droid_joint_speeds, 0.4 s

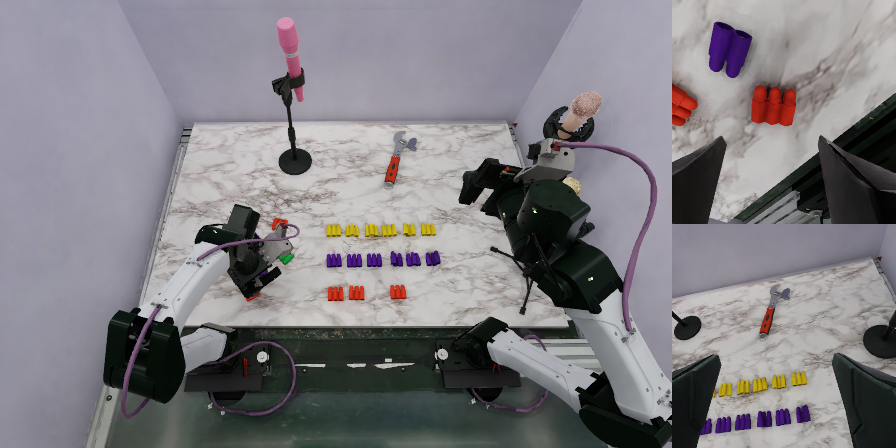R joints 33 45 73 -38 35 17, 242 -251 403, 99 -4 -15, -7 -98 -18, 87. L joints -16 67 43 -55 7 38, 176 258 70, 16 -16 -97, -81 -58 -3, 68. Camera -174 46 947, 51 -1 -86, -1 -100 0

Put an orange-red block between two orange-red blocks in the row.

[0.00, 0.00, 0.00, 0.00, 0.00, 0.00, 0.00, 0.12, 0.06, -0.18, 0.21, 0.04, 0.16, 0.21]
